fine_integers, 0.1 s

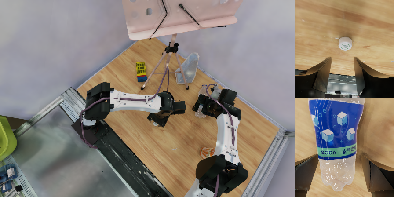R 510 -115 25, 29 31 -91, 47 -87 -14, 85. L 259 36 52, -1 1 -100, 24 -97 -1, 46. Camera 151 -2 750, 24 23 -94, 69 -73 0
51050,-11498,2453,-27774,-6654,-5359,8541,25913,3627,5224,-31085,-3826,168,4569

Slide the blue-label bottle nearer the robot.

50073,-11429,2140,-27820,-6270,-4800,8600,25918,3624,5240,-31101,-3831,153,4695
